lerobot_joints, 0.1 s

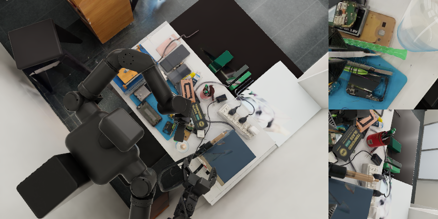R joints 74 -42 -131 -148 -132 66 -1, 263 -323 273, 76 25 -60, 30 -95 -2, 103. L joints 67 178 73 -106 40 40 -58, 307 -127 36, -8 -6 -99, -60 80 0, 18. Camera 190 -130 1224, 8 10 -99, 77 -64 0
{"right_j1.pos": 74.2, "right_j2.pos": -41.9, "right_j3.pos": -130.8, "right_j4.pos": -148.2, "right_j5.pos": -132.1, "right_j6.pos": 65.7, "right_j7.pos": -1.2, "right_grip.pos": 100, "left_j1.pos": 66.8, "left_j2.pos": 177.8, "left_j3.pos": 73.0, "left_j4.pos": -106.4, "left_j5.pos": 40.5, "left_j6.pos": 39.9, "left_j7.pos": -57.8, "left_grip.pos": 18}

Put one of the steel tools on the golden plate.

{"right_j1.pos": 74.2, "right_j2.pos": -41.9, "right_j3.pos": -130.8, "right_j4.pos": -148.2, "right_j5.pos": -132.1, "right_j6.pos": 65.7, "right_j7.pos": -1.2, "right_grip.pos": 100, "left_j1.pos": 67.1, "left_j2.pos": 177.9, "left_j3.pos": 72.9, "left_j4.pos": -106.2, "left_j5.pos": 40.3, "left_j6.pos": 40.1, "left_j7.pos": -57.8, "left_grip.pos": 17}
